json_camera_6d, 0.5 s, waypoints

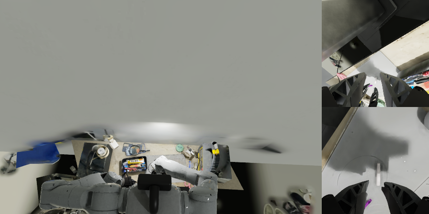R 10 486 1381, 5 46 89, -60 -70 39, 26. L -168 541 1267, 56 36 75, -62 -41 66, 22. Camera 1485, 1 -50 -87
{"right": {"position": [0.010, 0.486, 1.381], "rotation": [-0.799, 0.550, -0.244, -0.600, -0.697, 0.393], "gripper": 0.026}, "left": {"position": [-0.168, 0.541, 1.267], "rotation": [-0.548, 0.836, 0.010, -0.621, -0.415, 0.665], "gripper": 0.022}}

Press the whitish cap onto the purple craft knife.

{"right": {"position": [0.010, 0.498, 1.412], "rotation": [-0.798, 0.550, -0.246, -0.601, -0.698, 0.388], "gripper": 0.026}, "left": {"position": [-0.168, 0.541, 1.267], "rotation": [-0.548, 0.836, 0.009, -0.622, -0.415, 0.665], "gripper": 0.022}}
